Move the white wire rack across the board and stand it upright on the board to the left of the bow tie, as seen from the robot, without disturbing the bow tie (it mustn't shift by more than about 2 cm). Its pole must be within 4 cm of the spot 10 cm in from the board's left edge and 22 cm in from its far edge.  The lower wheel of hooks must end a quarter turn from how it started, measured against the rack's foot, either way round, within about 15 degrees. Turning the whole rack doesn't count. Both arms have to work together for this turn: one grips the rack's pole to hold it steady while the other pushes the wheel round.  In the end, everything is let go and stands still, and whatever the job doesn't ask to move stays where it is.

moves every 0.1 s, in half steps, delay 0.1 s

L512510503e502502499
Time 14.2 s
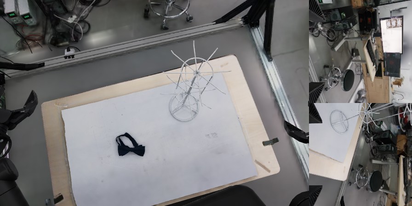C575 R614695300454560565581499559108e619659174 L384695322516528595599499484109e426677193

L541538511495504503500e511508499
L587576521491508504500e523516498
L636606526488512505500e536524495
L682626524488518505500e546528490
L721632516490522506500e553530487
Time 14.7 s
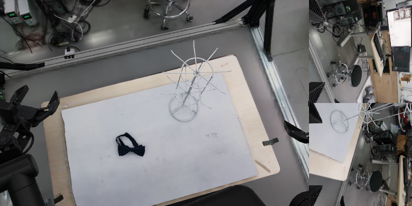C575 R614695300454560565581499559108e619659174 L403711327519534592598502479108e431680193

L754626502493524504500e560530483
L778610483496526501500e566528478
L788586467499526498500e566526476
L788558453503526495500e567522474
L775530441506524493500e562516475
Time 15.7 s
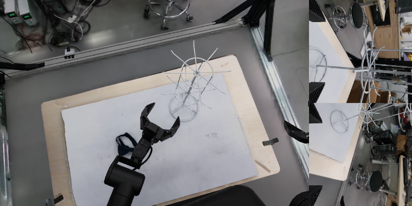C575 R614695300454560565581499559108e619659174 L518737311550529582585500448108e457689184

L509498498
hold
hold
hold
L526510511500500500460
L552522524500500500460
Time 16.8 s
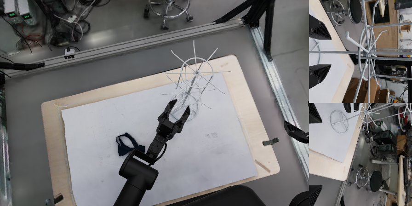C575 R614695300454560565581499559108e619659174 L529741317550529582585500448048e462690194

L517506523
L511508520e490496537
L510506515e482494535
L507504512
L507504512
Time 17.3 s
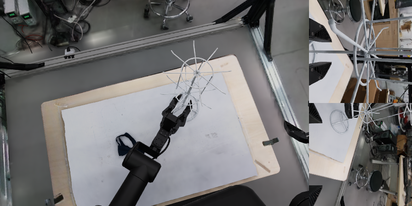C575 R614695300454560565581499559108e619659174 L533743322550529582585500448042e462689202

L507504512
L509504513e493494527
L506502508e488494522
hold
hold
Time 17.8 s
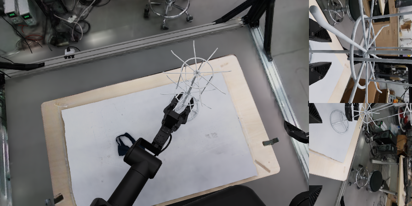C575 R614695300454560565581499559108e619659174 L534743325550529581585500447042e462689206

L496502499
L496502499
hold
hold
hold
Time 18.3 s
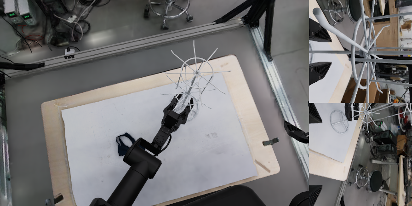C575 R614695300454560565581499559108e619659174 L534744324550529581585500447042e462689206

L500500500500500500460
L500500500500500500460
L500500500500500500468
L500500500500500500488
L500500500500500500495e482494514
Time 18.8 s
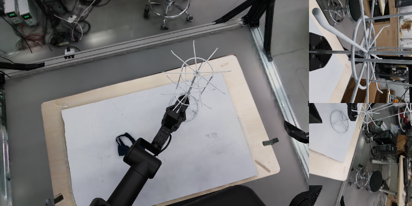C575 R614695300454560565581499559108e619659174 L534744324550529581585500448006e461689207

L500498500500500500495e479494517
L502482499501502502495
L500464500
L501436502
L503412505
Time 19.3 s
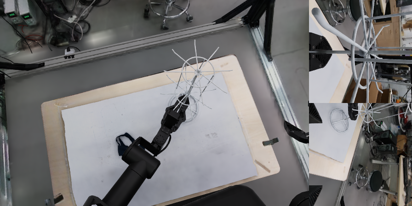C575 R614695300454560565581499559108e619659174 L533740324550531581585501447006e457688207

L505434505e467492506
L505468503e480494511
L504492499
L504492501
L503490503
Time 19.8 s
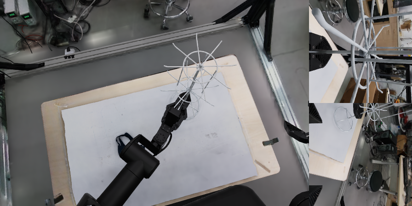C575 R614695300454560565581499559108e619659174 L534733324550530581585501447006e453687207

L503490503
L502494501
L502496501
L502496501
L500496500
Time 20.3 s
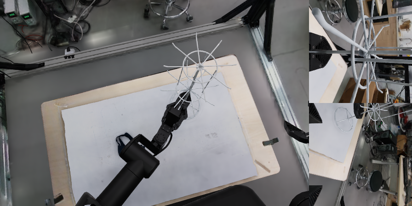C575 R614695300454560565581499559108e619659174 L534732324550529581585501448006e452687207

hold
hold
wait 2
L482500491
L461500481
L441504472
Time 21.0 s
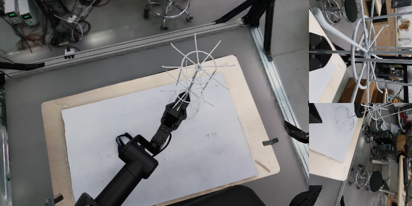C575 R614695300454560565581499559108e619659174 L532731323550529582585501447006e450687206

L434502468498498499495
L433500465
L461500477
L460502479
L448500472500498500495
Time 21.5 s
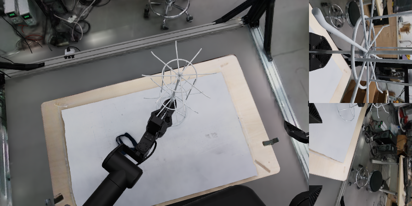C575 R614695300454560565581499559108e619659174 L518731316550529582585500448006e439684197

L428504468
L458502478
L460500479
L448498472
L428504466500498500495
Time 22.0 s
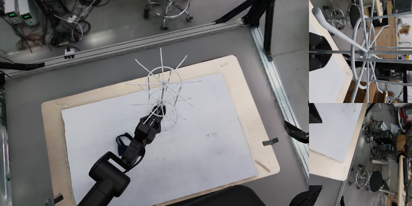C575 R614695300454560565581499559108e619659174 L506731310549529582586500449006e431680191

L458504478
L461504477
L448500472500498500495
L426504468
L458504478
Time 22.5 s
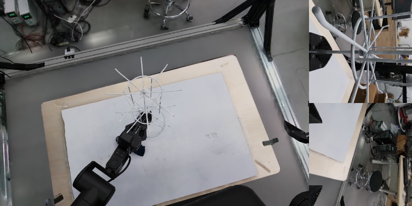C575 R614695300454560565581499559108e619659174 L490731303548528583587500450006e423674184

L458504478
L446502471
L426504466
L454506477
L456508478498498501495
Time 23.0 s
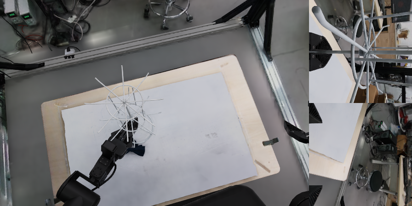C575 R614695300454560565581499559108e619659174 L480730297548528583587500450006e417668179

L444504470
L426506466498496501495
L454508479
L456508478
L444504470
